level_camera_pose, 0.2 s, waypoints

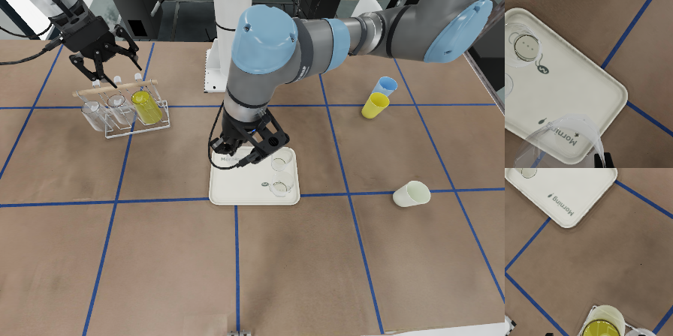R -320 437 463, 26 96 -3, -74 18 -65, 78. L -30 470 261, -18 98 2, -77 -13 -63, 5. Camera 704, 4 91 41, 100 -5 0
R420609366526596497426518435078 L493618315482598502423487437005

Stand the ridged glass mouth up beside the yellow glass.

R419613367516599498428510432078 L495622313492600504425497434000
